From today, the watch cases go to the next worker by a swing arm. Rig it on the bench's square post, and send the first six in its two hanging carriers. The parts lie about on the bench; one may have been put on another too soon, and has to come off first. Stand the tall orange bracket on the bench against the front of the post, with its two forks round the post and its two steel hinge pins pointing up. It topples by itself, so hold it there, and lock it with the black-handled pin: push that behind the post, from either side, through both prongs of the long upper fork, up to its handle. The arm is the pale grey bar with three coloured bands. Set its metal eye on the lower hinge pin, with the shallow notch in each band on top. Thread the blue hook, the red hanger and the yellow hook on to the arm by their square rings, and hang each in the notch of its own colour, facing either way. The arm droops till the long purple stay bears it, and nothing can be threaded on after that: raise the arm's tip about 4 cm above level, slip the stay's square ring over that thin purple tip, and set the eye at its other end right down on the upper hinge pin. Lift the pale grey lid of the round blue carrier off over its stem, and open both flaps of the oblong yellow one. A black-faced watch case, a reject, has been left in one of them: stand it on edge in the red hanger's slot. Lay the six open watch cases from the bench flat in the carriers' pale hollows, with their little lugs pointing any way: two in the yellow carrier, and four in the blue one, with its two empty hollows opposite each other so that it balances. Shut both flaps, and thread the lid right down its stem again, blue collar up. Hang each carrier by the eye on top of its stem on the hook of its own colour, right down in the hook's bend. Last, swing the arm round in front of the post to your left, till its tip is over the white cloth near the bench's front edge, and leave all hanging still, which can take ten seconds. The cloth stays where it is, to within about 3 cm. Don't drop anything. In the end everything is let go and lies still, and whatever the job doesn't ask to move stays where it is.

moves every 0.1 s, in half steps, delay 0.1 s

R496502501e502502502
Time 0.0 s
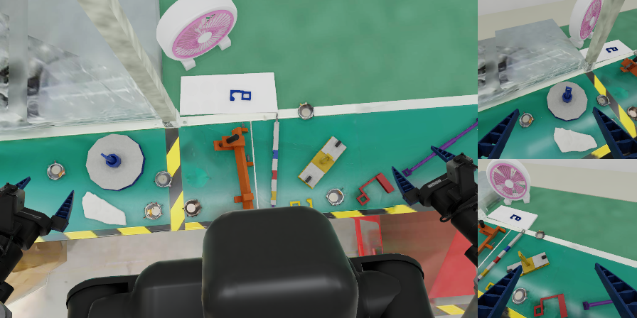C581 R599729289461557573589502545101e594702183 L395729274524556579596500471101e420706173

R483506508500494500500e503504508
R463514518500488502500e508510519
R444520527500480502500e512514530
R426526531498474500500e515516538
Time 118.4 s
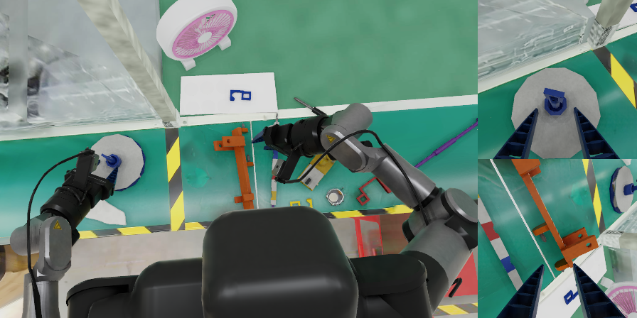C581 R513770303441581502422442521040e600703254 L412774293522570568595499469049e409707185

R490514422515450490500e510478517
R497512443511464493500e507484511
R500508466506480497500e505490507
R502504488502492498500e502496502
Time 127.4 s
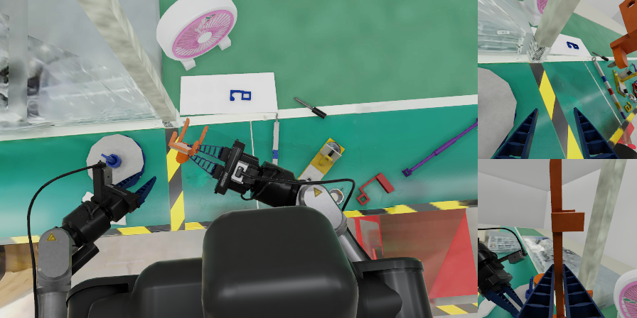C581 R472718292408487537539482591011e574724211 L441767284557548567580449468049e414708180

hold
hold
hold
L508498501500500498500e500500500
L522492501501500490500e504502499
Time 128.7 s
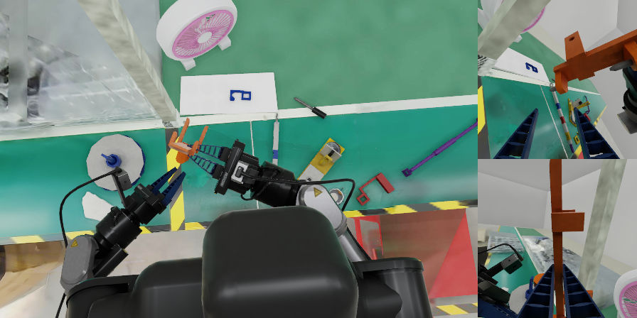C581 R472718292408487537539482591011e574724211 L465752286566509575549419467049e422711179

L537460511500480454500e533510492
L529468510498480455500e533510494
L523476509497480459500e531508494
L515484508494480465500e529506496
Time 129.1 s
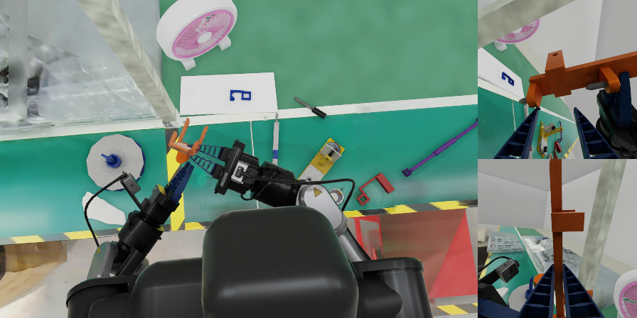C581 R472718292408487537539482591011e574724211 L472744289553488584524407471049e429714177

L511492507494484469500e525506495
L507496505493486475500e521504497
L505498505494490481500e516504498
L506500503497494490500e510502499
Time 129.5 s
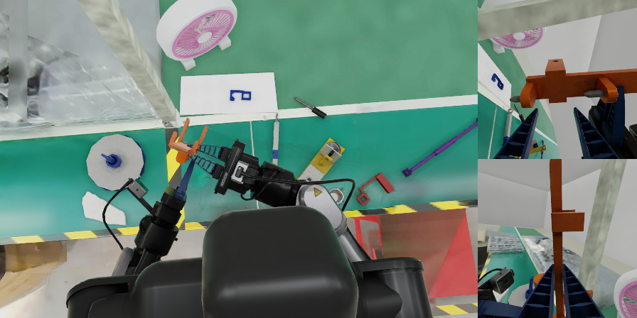C581 R472718292408487537539482591011e574724211 L474742290540482590508403477049e433715177

Le504502501
hold
hold
hold
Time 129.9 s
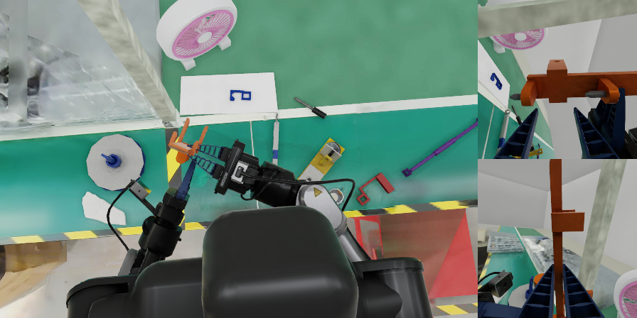C581 R472718292408487537539482591011e574724211 L474742290538482591506403478049e434715177

hold
L503498506
L504496513
L506494515
L506494515
L504494513
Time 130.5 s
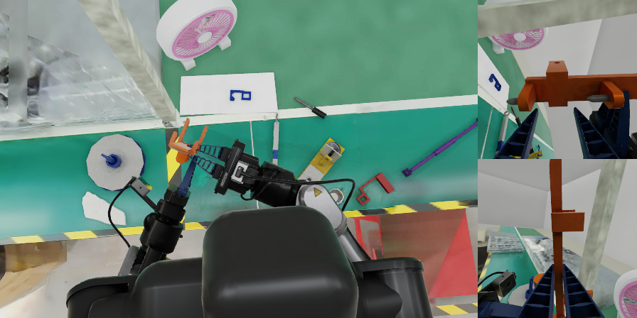C581 R472718292408487537539482591011e574724211 L475741293538482591506403478049e435716178

L505496511
L505496511
L505496509e487502508
L503496508e487500508
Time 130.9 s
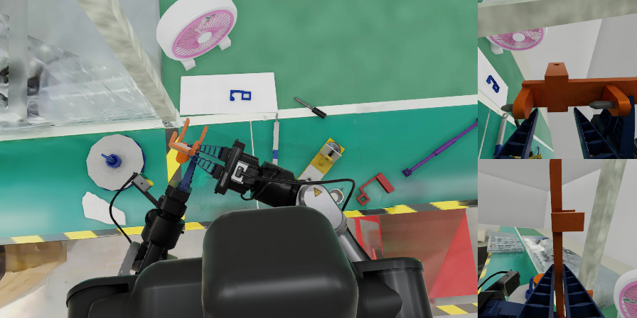C581 R472718292408487537539482591011e574724211 L476741295537482591506403478049e435717179

L505498507
L503498506
L503496506
L503496506
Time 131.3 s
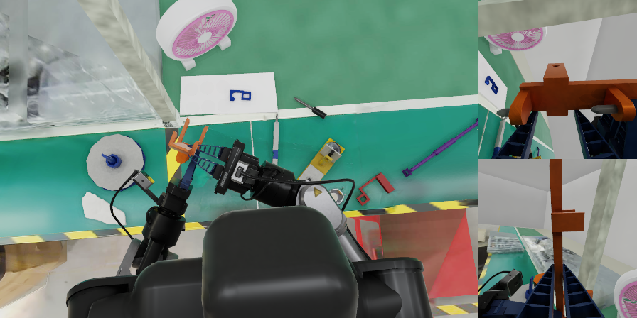C581 R472718292408487537539482591011e574724211 L476740296538482591506403478049e433717181

L503496506
L503498506
L503498506
L503498506
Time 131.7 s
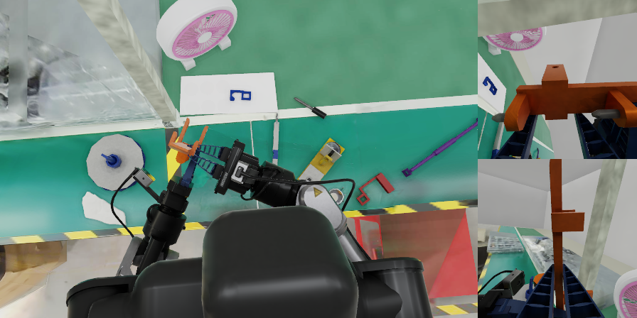C581 R472718292408487537539482591011e574724211 L477740298538482591506403478049e433718181

L503498506
L503498506e489500507
L503498504e489500505
L502498502498502500460
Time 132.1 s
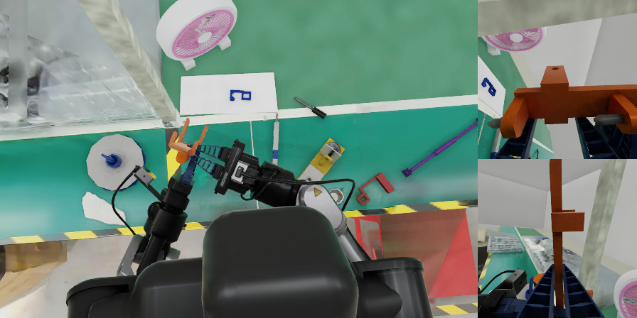C581 R472718292408487537539482591011e574724211 L477740299537481591505403478049e433718182

L500500500498500500460
L500500500500500500465
L500500500500500500472
L500500500500500500472
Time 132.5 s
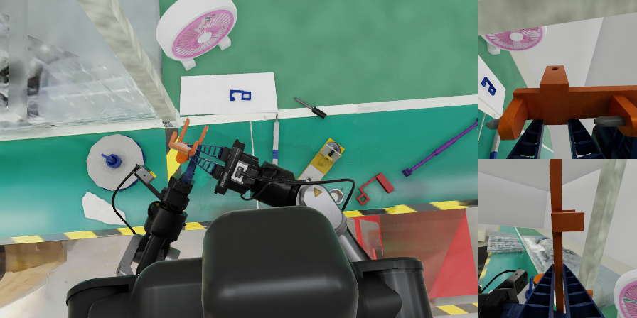C581 R472718292408487537539482591011e574724211 L477739299538482591505402479028e432718183

L500500500500500500472
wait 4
R500500500500500500519
R500500500500500500519
R500502502498500500514
R500504502
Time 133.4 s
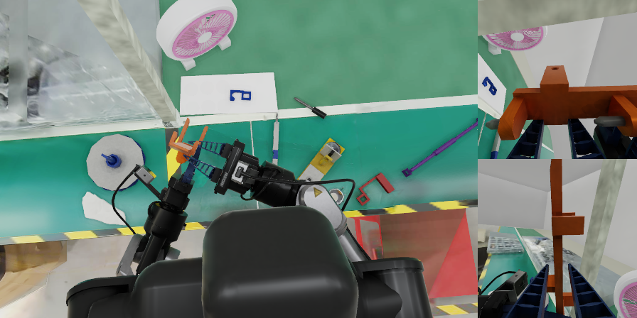C581 R472717292408486537539483591027e574724211 L477740299538482591505402479028e432718183

R502504500
R502506500
R502506500
R502506500
R502506500
R502506500
R502506500
R500504500
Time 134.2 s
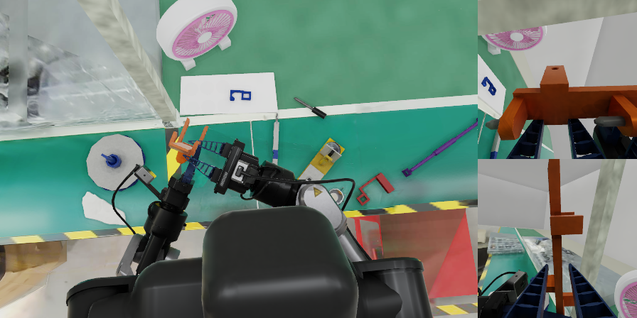C581 R472717292408487537539483591028e574724212 L477740299538482591505402479028e432718183

hold
hold
R523506493e508496485
R563512478e524486457
R572512473e527480449
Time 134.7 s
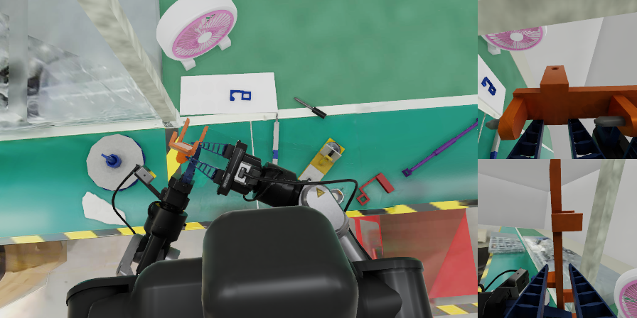C581 R477718290408486536538483591028e576723209 L477740299538482591505402479028e432718183

R540510485e516488472
R510502497
hold
hold
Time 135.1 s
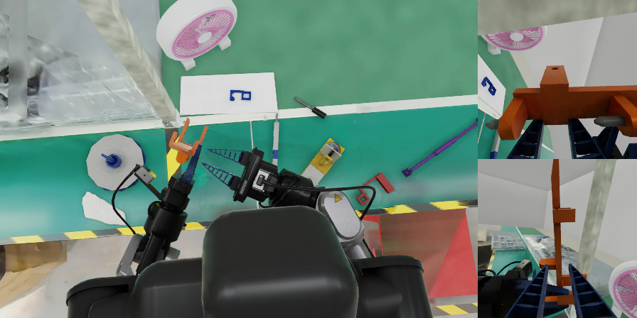C581 R482719288408487537539483591028e580721204 L477740299538482591505402479028e432718183

hold
R531472512508502499500e516496502
R580424524521504497500e544486506
R586414521523502495500e550482504
R545454510513502496500e528490504
R510490501
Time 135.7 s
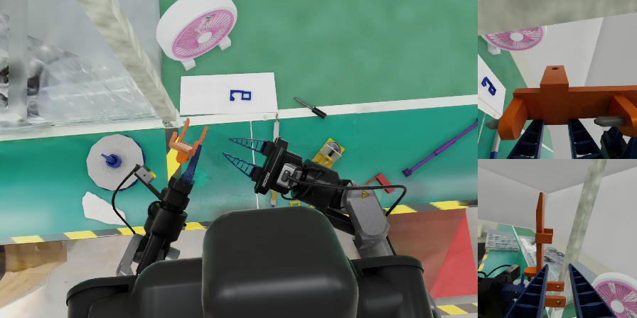C581 R495706292408485537540472587028e585719205 L477740299538482591505402479028e432718183

hold
hold
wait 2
L479490493497502490490e482492496
L434468478494506469490e447474489
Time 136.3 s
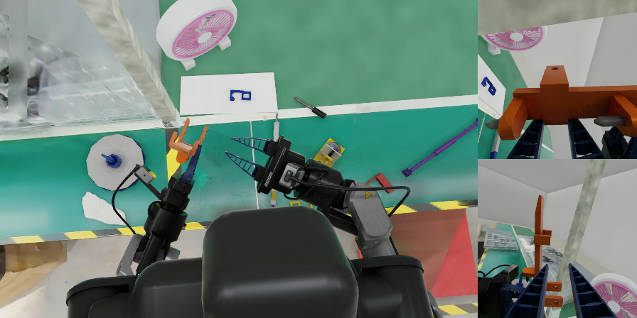C581 R495707292408485537540472587028e586718205 L477739299538482591503402479028e431717182

L399452469494508455490e421458486
L416460477494506465490e435462490
L463482489498502488490e470482496
L492496497
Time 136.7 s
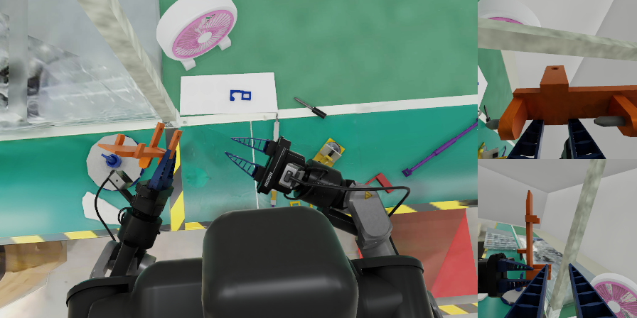C581 R495707292408485537540472587028e586718205 L462731294536476590478404483028e420711180

hold
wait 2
L498500502499500496490e500500500
L493492505496500485490e500500502
L489480511494500471490e498500502
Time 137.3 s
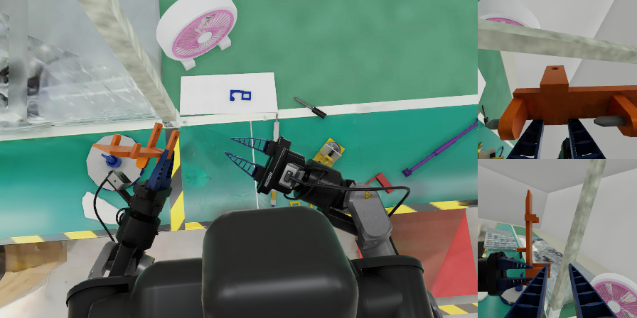C581 R495707292408485537540472587028e586718205 L461730294535475590475405484028e419711180

L484470514491500457490e499502504
L480468518487502442490e499502504
L475466519485502430490e499502504
L471464521486504422490e499502506
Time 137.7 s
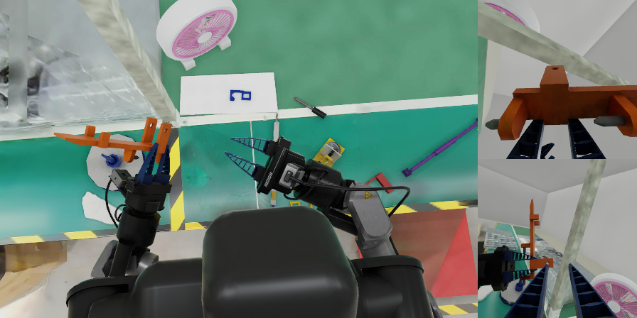C581 R495707292408485537540472587028e586718205 L456725298525471592441420491028e419711181

L469468520485506413490e499502506
L467474522486506407490e497502506
L471482521484508403490e499504508
L473490519487510400490e497502506
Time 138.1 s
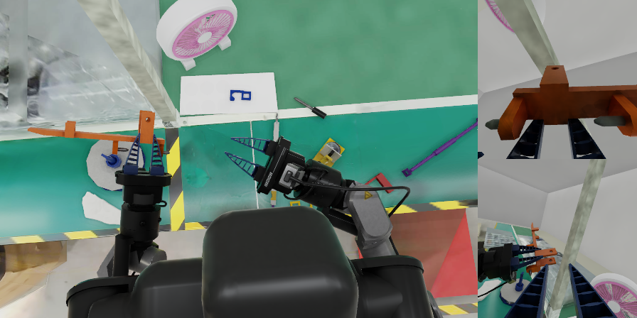C581 R495707292408485537540472587028e586718205 L449719302509471595403474501028e419712182

L478498517487510398490e499504508
L484506516487510398490e499502506
L492514515489512398490e499502506
L498520514488510402490e499502508
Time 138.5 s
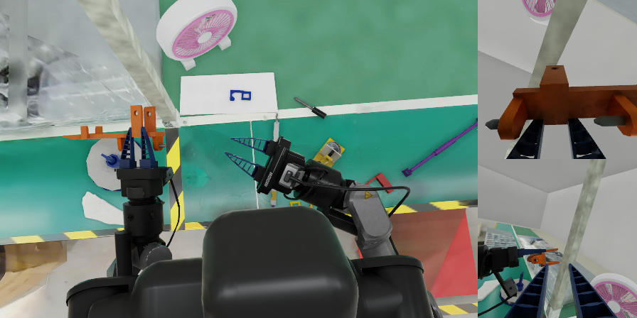C581 R495707292408485537540472587028e586718205 L444720305495480598414550506028e419712183

L505522511489508410490e497502506
L513520508491508416490e497502506
L518522504491506424490e499502506
L520518503492506434490e499502504
